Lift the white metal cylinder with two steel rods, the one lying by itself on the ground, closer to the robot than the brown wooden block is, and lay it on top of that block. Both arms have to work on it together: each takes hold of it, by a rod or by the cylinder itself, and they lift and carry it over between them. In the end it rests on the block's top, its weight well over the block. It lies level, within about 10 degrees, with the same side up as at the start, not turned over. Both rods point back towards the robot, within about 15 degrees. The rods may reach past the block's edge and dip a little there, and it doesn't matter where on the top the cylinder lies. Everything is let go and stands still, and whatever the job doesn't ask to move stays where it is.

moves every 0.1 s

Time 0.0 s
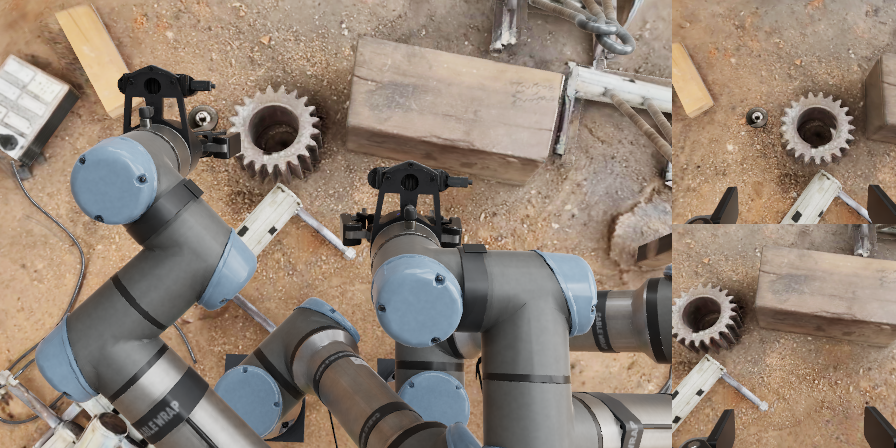C576 R515698302502588547600500495088 L443698332499587549600502499087

R498505502499499500500 L501506499499496499500
R497510504498497501500 L502512497497492498500
R495515506497496501500 L503517496496489498500
R494518507497495501500 L503520495495486497500
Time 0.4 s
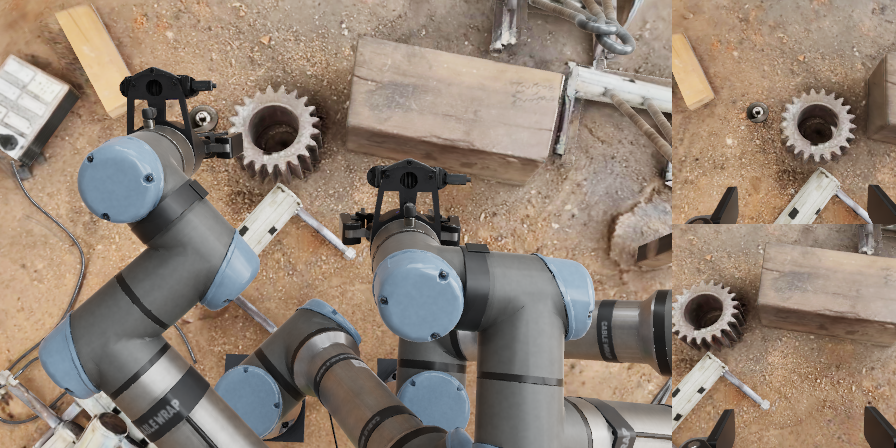C576 R514700303501588547600500497088 L443700331498588548600501502087

R494520508497494501500 L503522495495485497500
R493520508497494501500 L503523495495484497500
R493521508497494501500 L503524496495484496500
R493521508496494501500 L503525496495484496500
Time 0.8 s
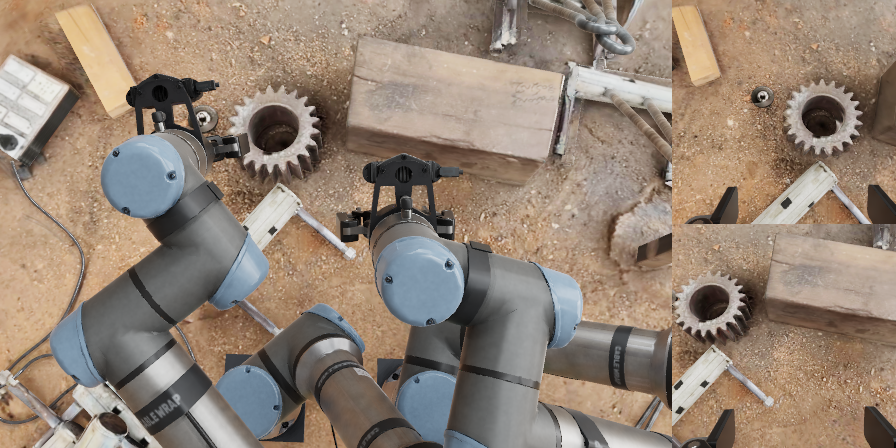C576 R513705305498590544600501502088 L444706330494590543599499517087

R493521508496494502500 L503525496495484496500
R493522508496494502500 L503525496495484496500
R493522508496494502500 L503525495494484496500
R493522508497494502500 L503525495494483496500
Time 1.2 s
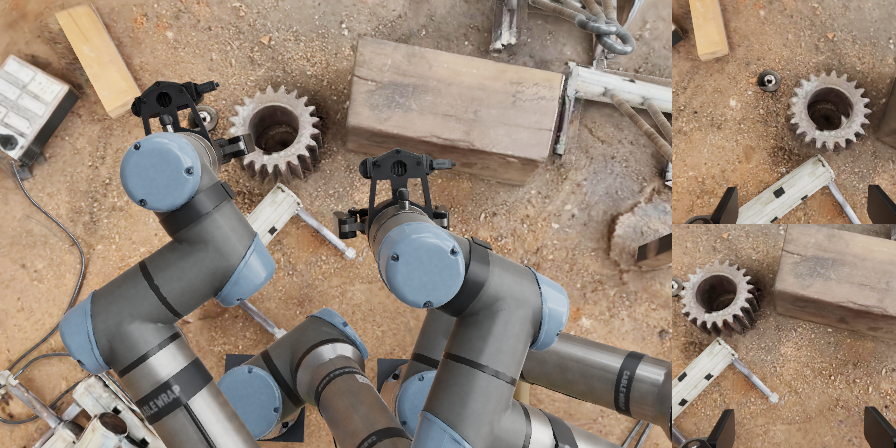C576 R511710306494591541600503507088 L445712329492592538595496530087

R494522508497493501500 L503524495494483497500
R494523508497493501500 L503524496495483497500
R494523508497493501500 L502524496495483497500
R493523508497494502500 L502525496495483496500
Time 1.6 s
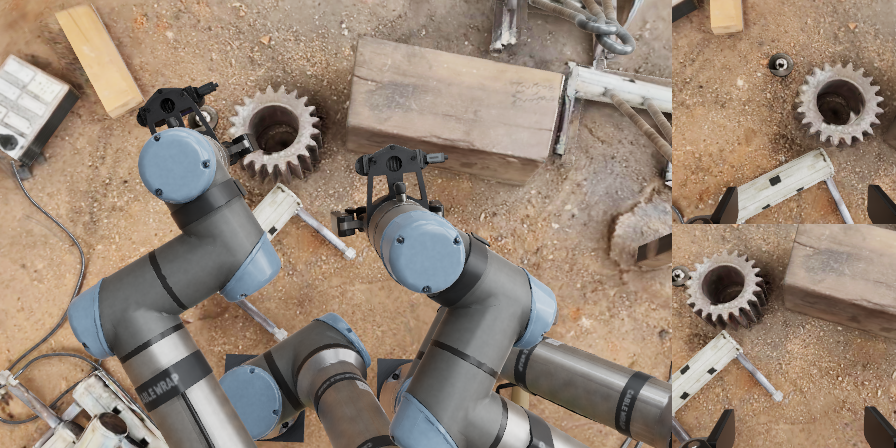C576 R510715308491592538599504512088 L446717328489594533591495542087

R493523507497494502500 L502525496495483496500
R493524507497494502500 L501525496495483496500
R493524507497494502500 L501524497494484496500
R494524506497493502500 L501524497494484496500
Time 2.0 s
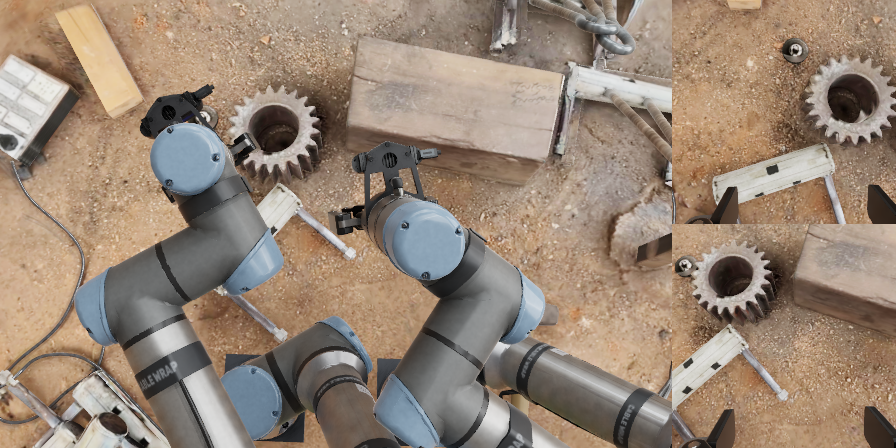C576 R508721310488593535598507517088 L446723327488596527583495556087

R494524506497493502500 L501524497494484496500
R494524506497493502500 L500524497495483495500
R494524506497494502500 L500524497495483495500
R494524506497494502500 L500524497495483495500
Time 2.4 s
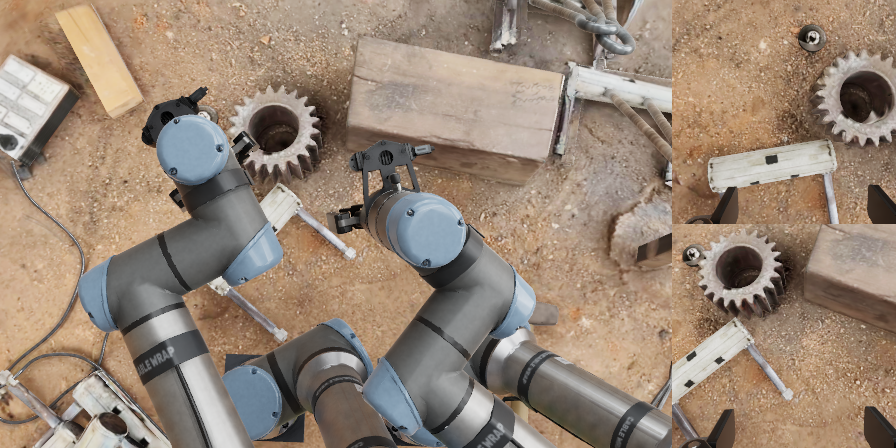C576 R507726311484593533597509522088 L446728326488597522575494566087

R494524506497494502500 L500524497495483495500
R494524506497494502500 L499524496494484496500
R494524505498493501500 L499524496494484496500
R494524505498493501500 L499524496494484496500
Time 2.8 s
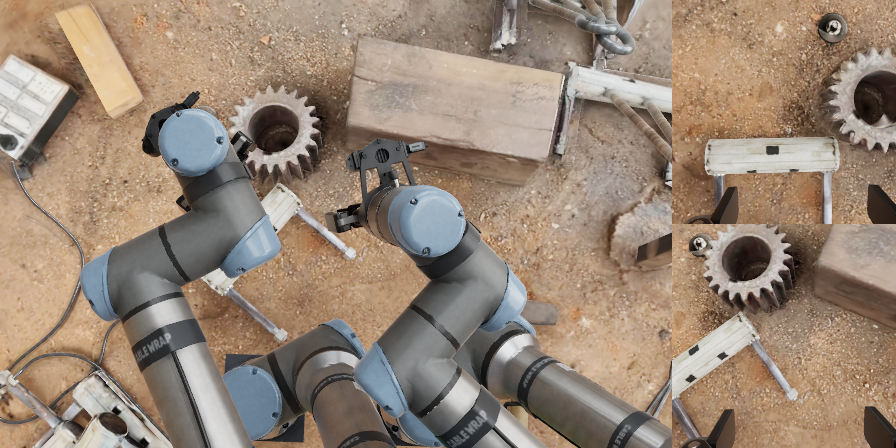C576 R505732313481594529596511527088 L446734325490598515564495577087

R493524505498493501500 L498524497494484495500
R493524505498493502500 L498524497495483495500
R493524505497494502500 L498523497495483495500
R494524505497494502500 L497523496495483495500
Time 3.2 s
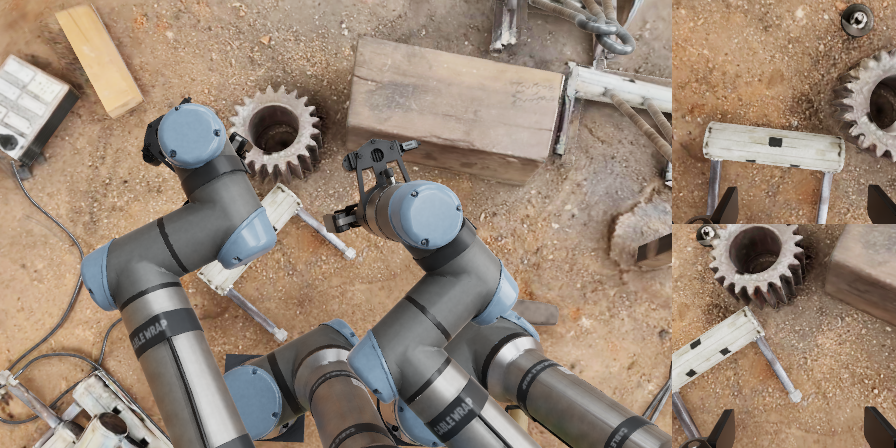C576 R503738314478594526594513532088 L446740324492599509552496585087

R494524505497494502500 L497523496495483495500
R494524505498494502500 L497523496495483495500
R494524505498493502500 L496524496495483495500
R494524505498493502500 L496524496495483495500
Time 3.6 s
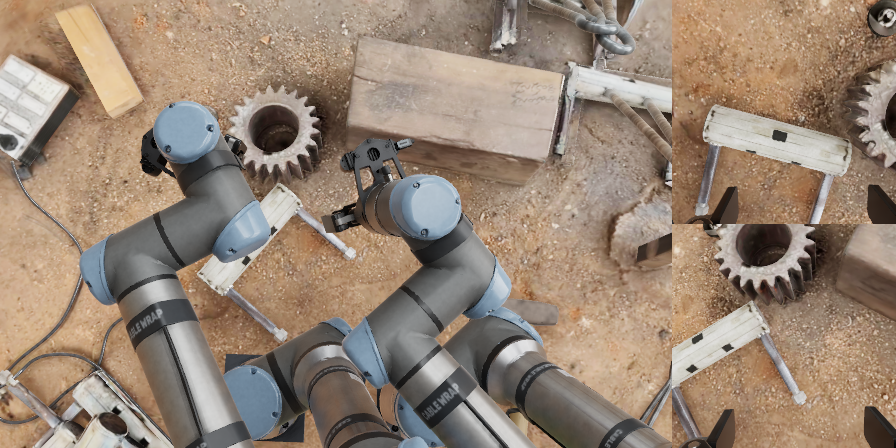C576 R502743315475594523592515537088 L445745323495600504540498592087

R493524505498493501500 L496523496495483495500
R493524505498493501500 L496523496495483494500
R493523505497493501500 L495523496495483494500
R493523505497493501500 L495523495495483494500
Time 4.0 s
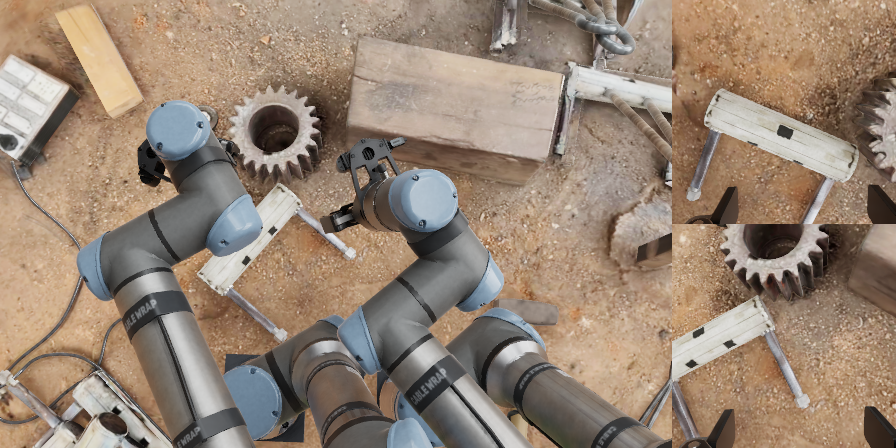C576 R500749317473594520589517542088 L444751323499600500526500597087

R493523505497493502500 L495523495495483494500
R493524505497493502500 L495523495495483494500
R493524506498494502500 L495523495495483494500
R493524506498494501500 L494523494495483494500
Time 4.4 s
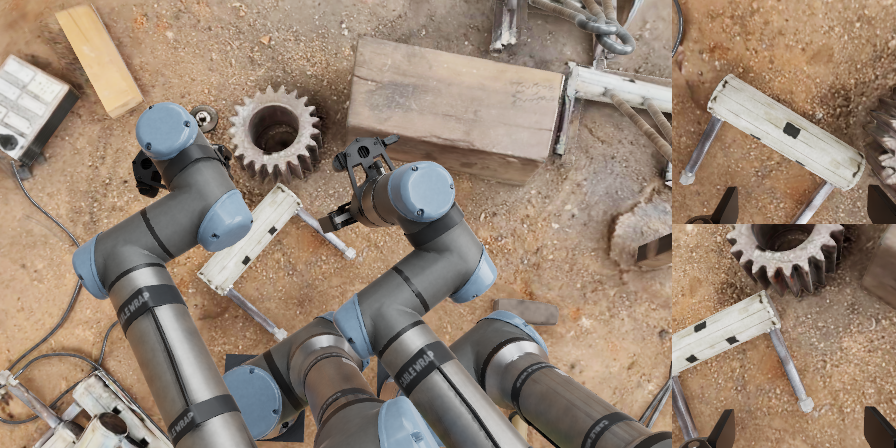C576 R498754318471594516587519546088 L443756321504600496512503599087

R492523506498494501500 L494523494495483494500
R492523506497493501500 L494523493495483495500
R492523506497493501500 L494523493495483495500
R492523506497493501500 L494522493495483495500
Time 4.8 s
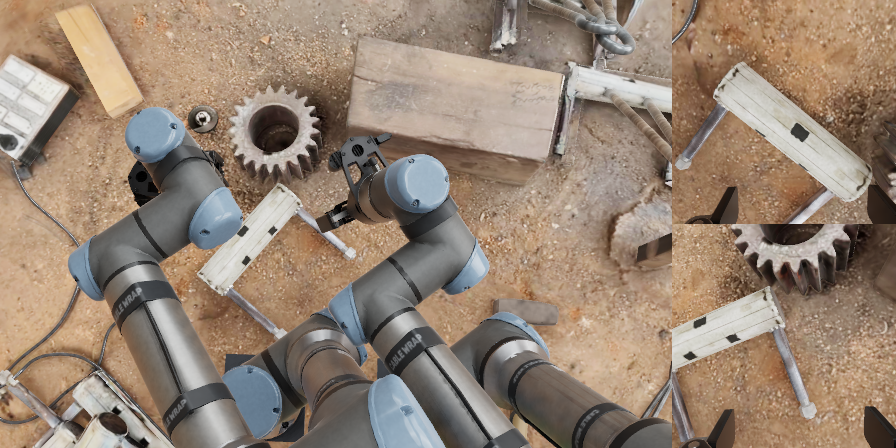C576 R496760320469594513584521551088 L441762320510599493498507600087

R492523506497493501500 L494522493495483494500
R491523506497493501500 L494522492495483494500
R491522506497493501500 L494522492495483494500
R491522506497493501500 L494522492496483494500
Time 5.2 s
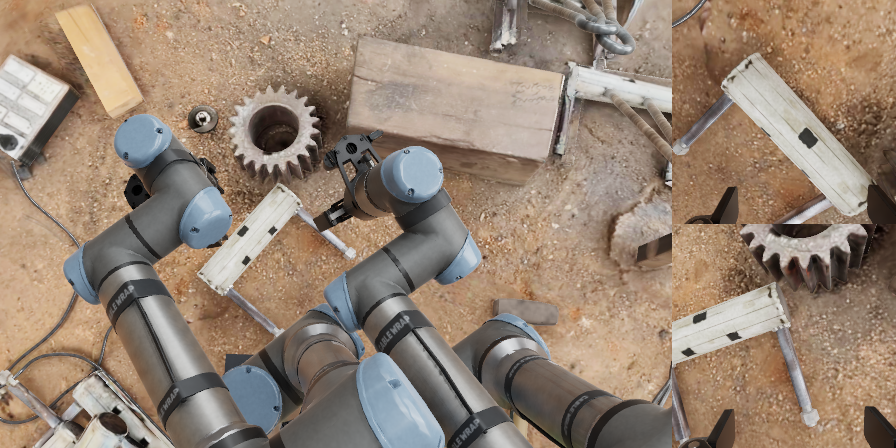C576 R494765321468594509581523555088 L440767318516598490485512598087

R491522506497493501500 L493521492496483494500
R491522506497493501500 L493521491496483494500
R491522507497493501500 L493521491496483494500
R490521507497493500500 L493521491496483494500
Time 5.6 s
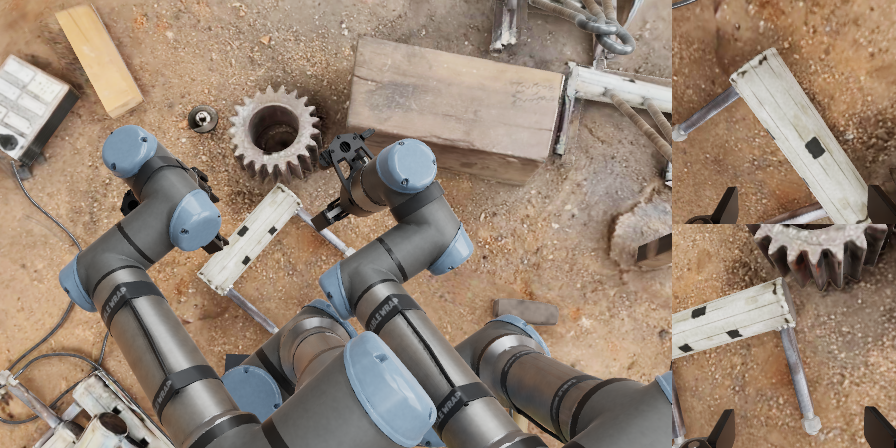C576 R492771323467594504577525559088 L438772316522597490472516595087

R489521508497493500500 L494521491496483494500
R489520508497493500500 L494521490496483494500
R489520508497494500500 L494520490496483494500
R489520507497494501500 L494520490496483494500
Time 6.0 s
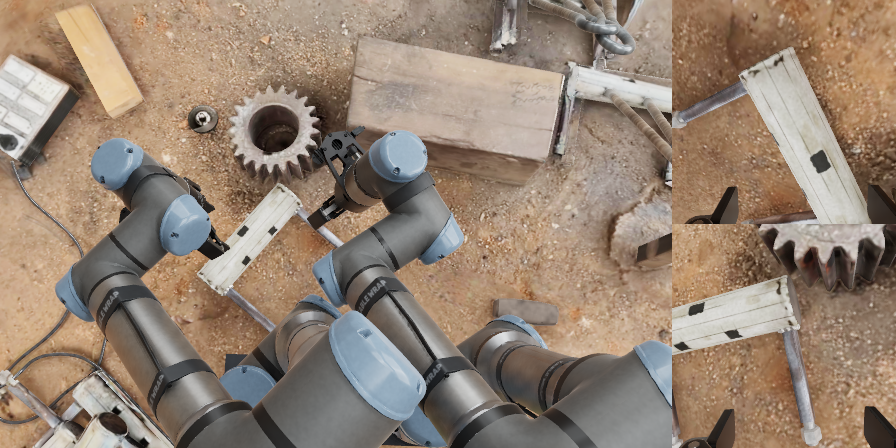C576 R490775324467594500574526562088 L437776314527596490461521590087

R489520507497494501500 L493520490496483494500
R489521507497493501500 L493519490496484494500
R489520507497493500500 L494519489496484494500
R490519507497494500500 L494518490497485495500
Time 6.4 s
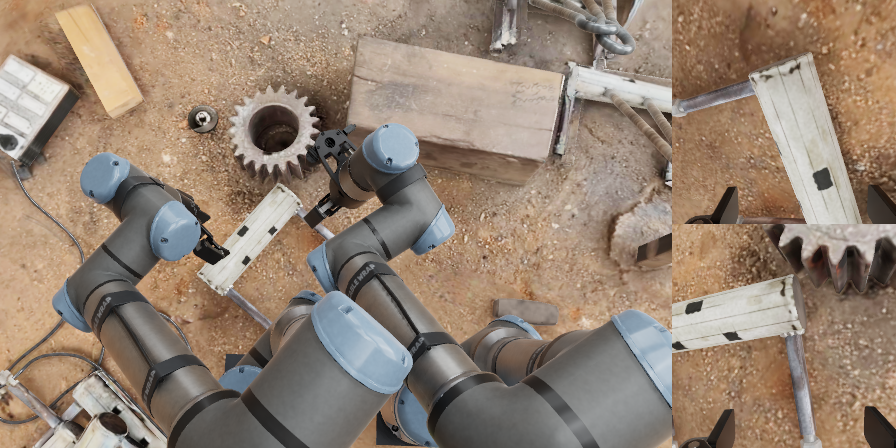C576 R487781326466594496570528566088 L435781311534594491449526582087

R491516506498495500500 L495515492497488496500
R492514506498495500500 L496513492498489496500
R492513506498496500500 L496512493498489496500
R493512505498496500500 L496511493498490496500
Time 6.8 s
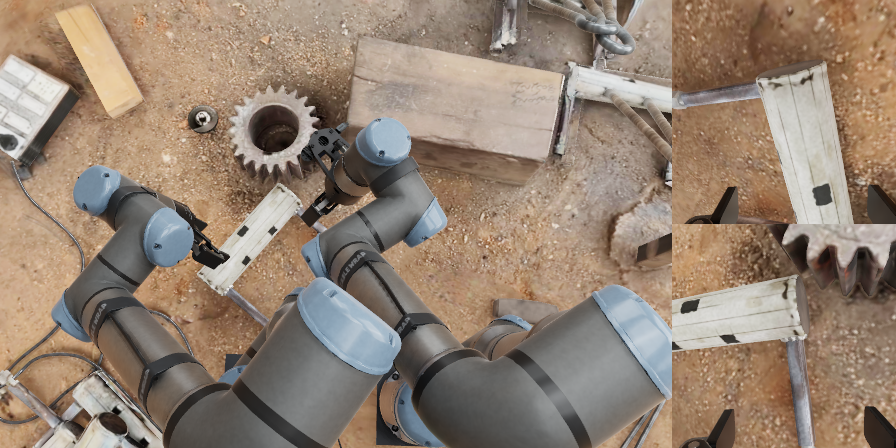C576 R485784327467594492567529568088 L434785309538592493442530576087

R493512505498496500500 L496511493498490496500
R494511505499496500500 L497510494498491497500
R495509504499497501500 L497508495498493497500
R495508503 L498508496498494498500
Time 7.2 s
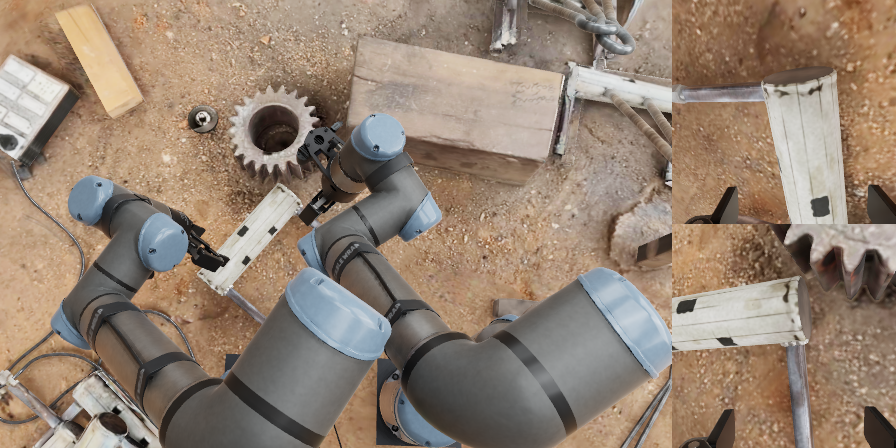C576 R484787328467594490565530569088 L433787308541591494438533571087

R495507503499498501500 L498507496498494498500
R495507503 L498507496499494498500
R496506503499498500500 L498506496499494498500
R496506503 L498506497499495498500
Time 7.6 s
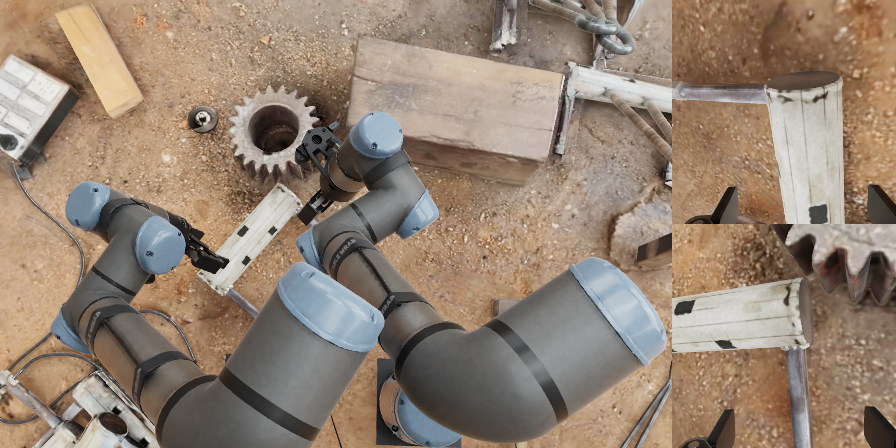C576 R483789329467594489564531570088 L433789307543590495435535567087

R496505503499498500500 L498506497499495498500
R497505503 L498505497499496498500
R497505502499498500500 L498505497499496498500
R497504502 L498504498499496499500
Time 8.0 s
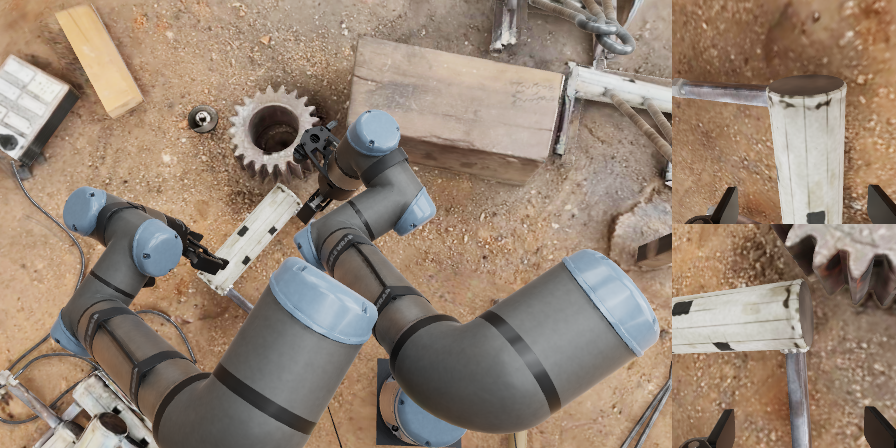C576 R482790329467594488563532571088 L432790306544589496433536565087

R497504502 L498504498499497499500
R497504502499498500500 L499504498499497499500
R497504501 L499504498500497499500
R498503501 L499503499
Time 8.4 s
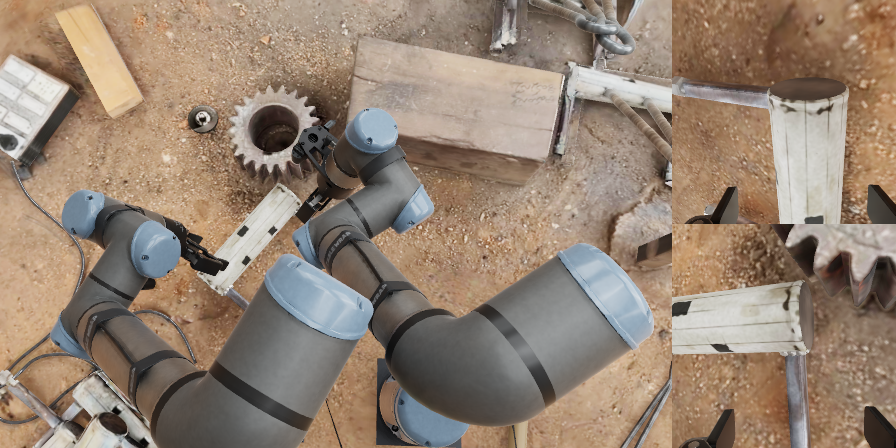C576 R482791330467593487562532571088 L432791305545589496432537563087

R498503501 L499503499
R498502501 L499503499500498499500
R498503501 L499503498499498499500
R498503501500499500500 L499503498499497499500
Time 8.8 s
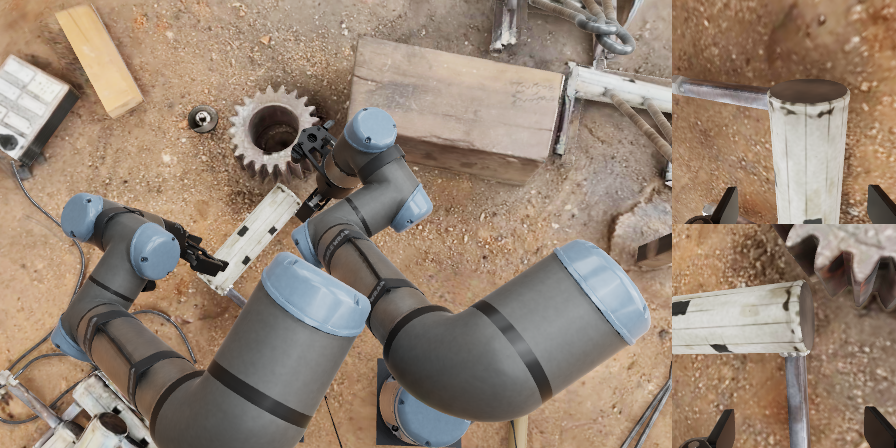C576 R481792330467593486562532572088 L432791305546589497431538562087

R497503502 L499503498499497499500
R497503502500498500500 L499503498499497499500
R498502502 L499503498
R498502501 L499502499
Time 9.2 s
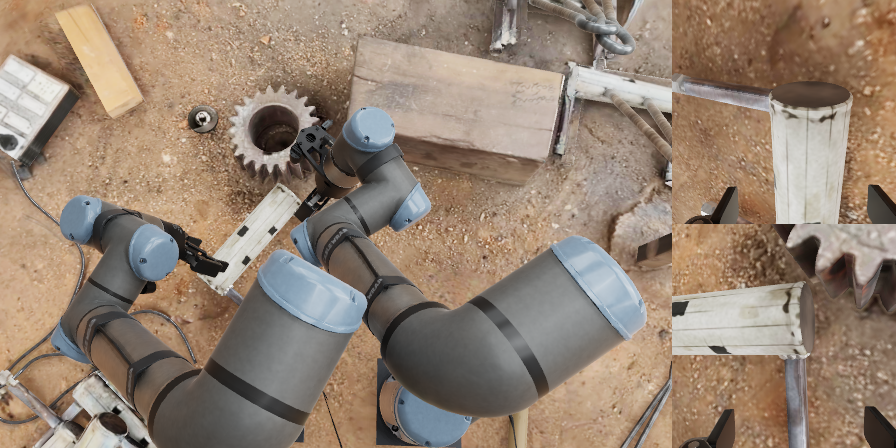C576 R481792330467593486561532572088 L432792305547588497430539560087

hold
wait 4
R498505499499500499500 L501506500
R497510498498499498500 L502512500501500501500
R496516498497499498500 L503517499
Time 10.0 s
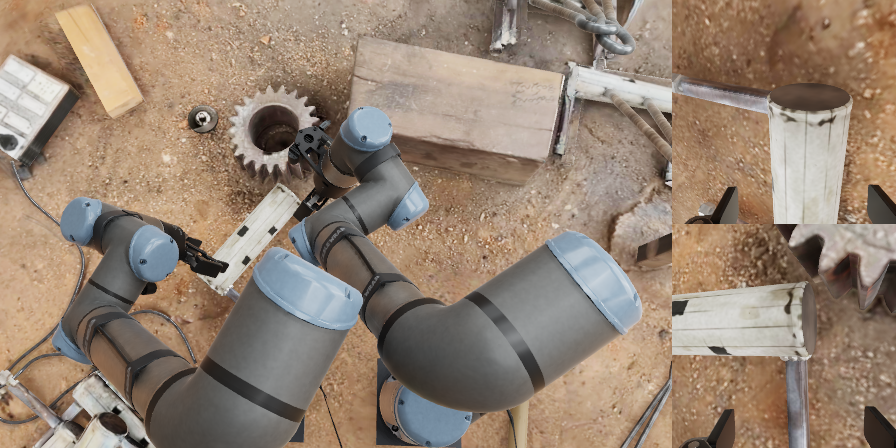C576 R480794330468594485561532573088 L432793304547588498429539559087

R496519497496499497500 L504521499501500503500
R496520497496498497500 L504522499501500503500
R496520497496498497500 L504521499501500503500
R497516497497499497500 L504517499
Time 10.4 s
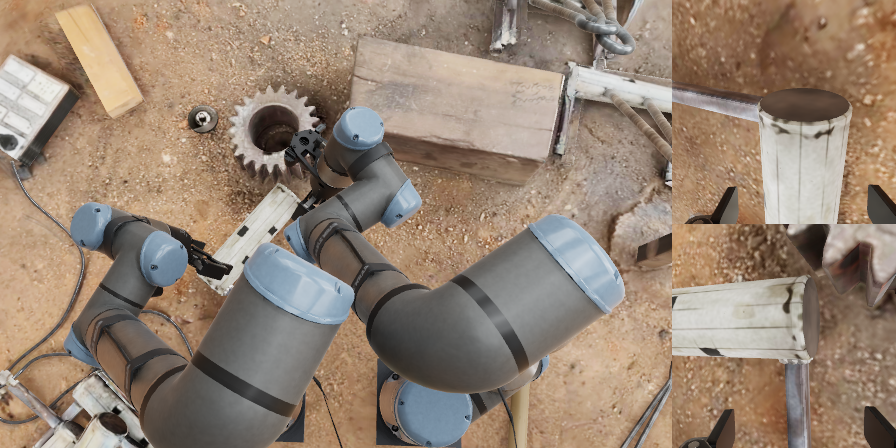C576 R479798329470594482560533572088 L432798304545589499428537559087

R497515497498499497460 L504515498
R497514497498499498460 L504514498500501502500
R497514497498499498460 L504514497
R497513497 L503513497
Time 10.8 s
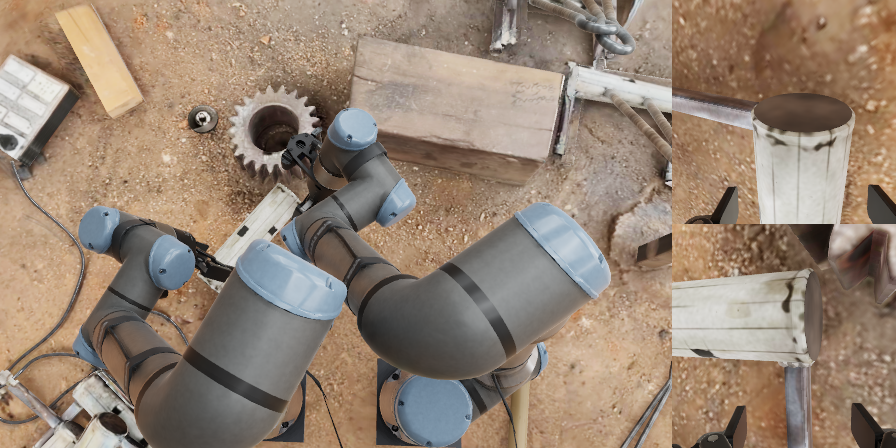C576 R478802328472594479560534572066 L433802304543590499428536560087

R498512497498499498466 L503513497
R498511497498499498481 L503511498500501501500
R499510497499500498492 L503510498
R499510497499500498492 L503509498500500502500
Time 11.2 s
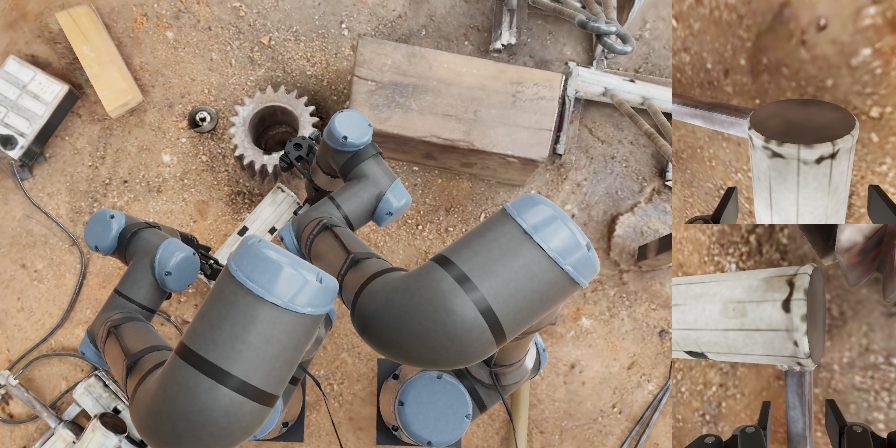C576 R478805328474594478560534572040 L434805303543590499428535560087

R499509497 L503509498
R499508497 L502508498
R500508497499500499500 L502507498
R500507498 L502506498
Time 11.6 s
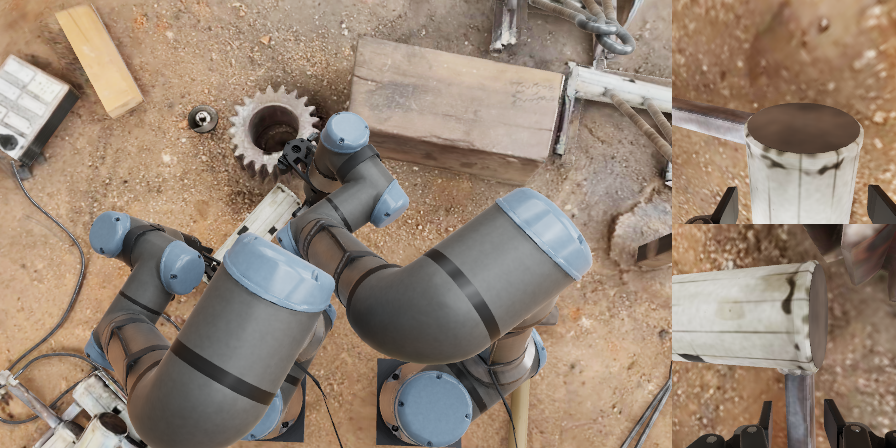C576 R477806327475594477560534572039 L435807303542591499427534560087

R500506498 L502505499
R500505498499500499500 L502505499
R500505498 L501505499501501501500
R500505498 L501504499
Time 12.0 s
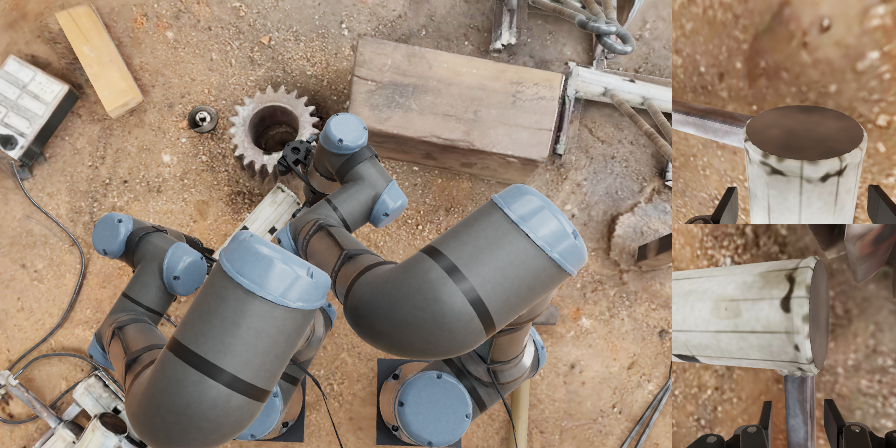C576 R477808327475594477560534572039 L435808303541591499427534560087

R500504498499499499500 L501504499
R500504499 L501504499
R500504499 L501504499
R500504499 L501504499
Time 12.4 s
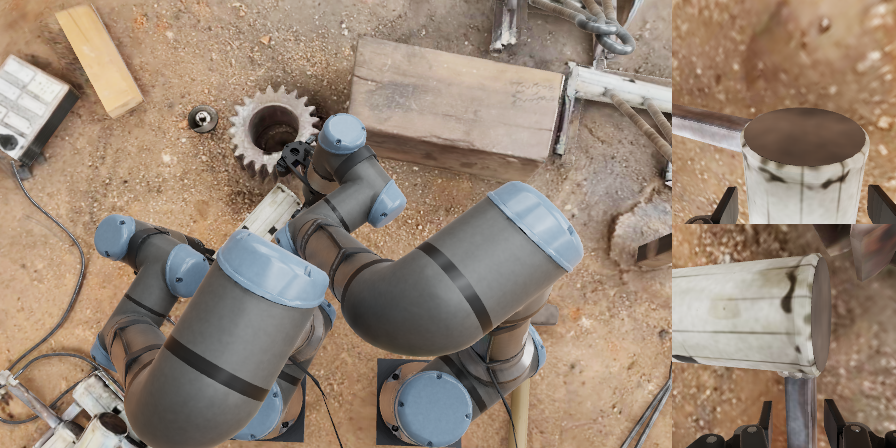C576 R477809327476594476560534572039 L435809302541591499427533560087

R500504499 L501504499
R500504499 L501504499
R499504499499500499500 L501504499
R500504499 L501503499
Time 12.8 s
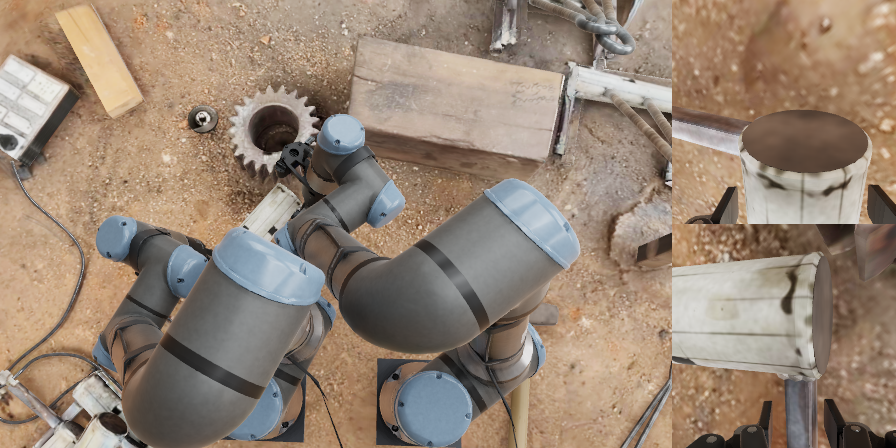C576 R476810326476594475560534573039 L435810302541591499427533560087

R500503499 L501502499
hold
hold
hold
hold
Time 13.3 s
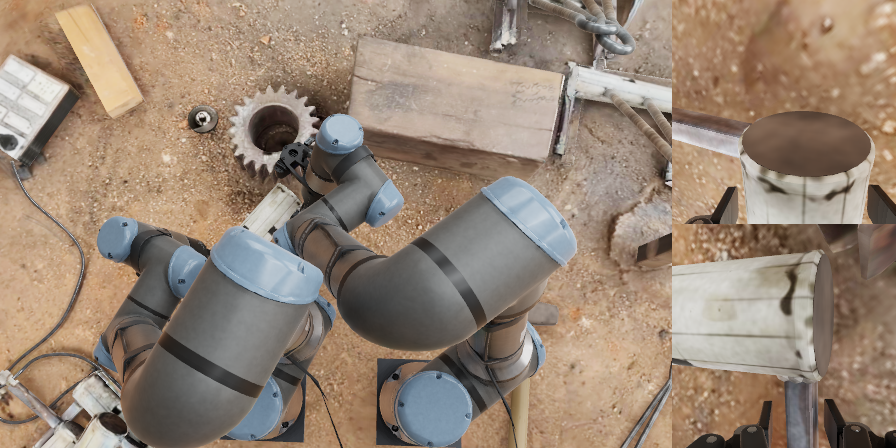C576 R476810326477594475560535572039 L436810302541591499428533561087

R501500500500500500460 L500500500500500501460
R501500500500500500460 L500500500500500501460
R500499500500500500460 L500499500500500501460
hold
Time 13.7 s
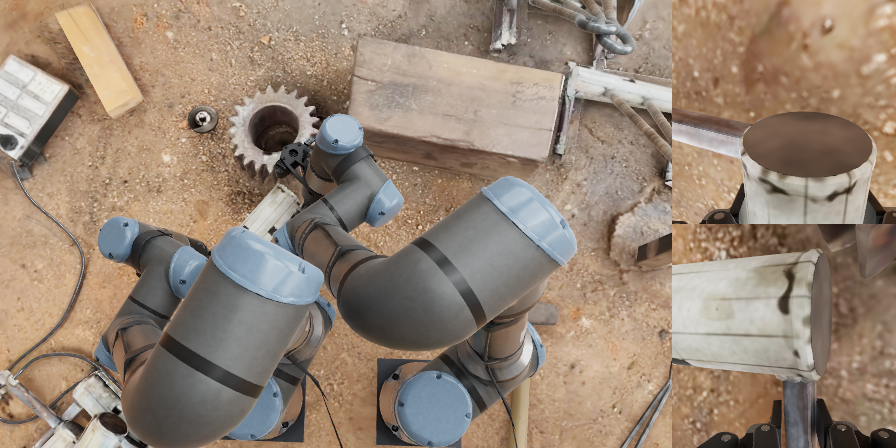C576 R477810326477594475560534572025 L436811302540592499427533561071

R500498500500500500474 L500498501500500500460
R499496499500500500476 L500497501500500500460
R501492498500502500476 L500493502500502500460
R503489497500504501476 L500489504500504500490
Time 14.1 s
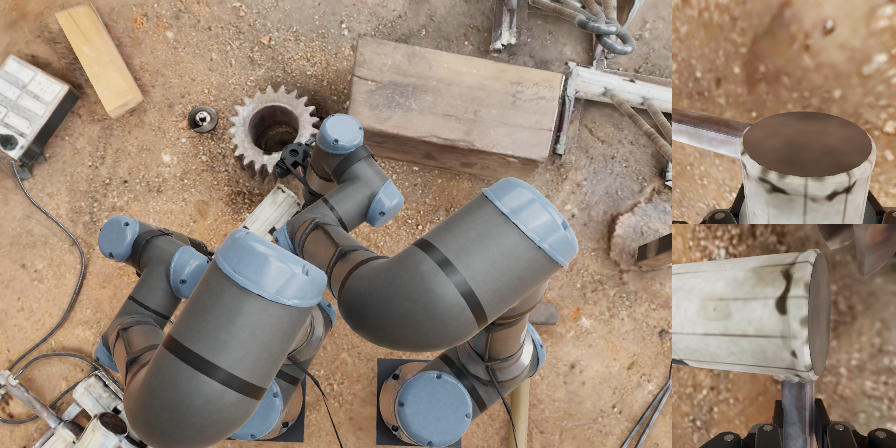C576 R477810326477594475561534572024 L436810302540592499428533561071

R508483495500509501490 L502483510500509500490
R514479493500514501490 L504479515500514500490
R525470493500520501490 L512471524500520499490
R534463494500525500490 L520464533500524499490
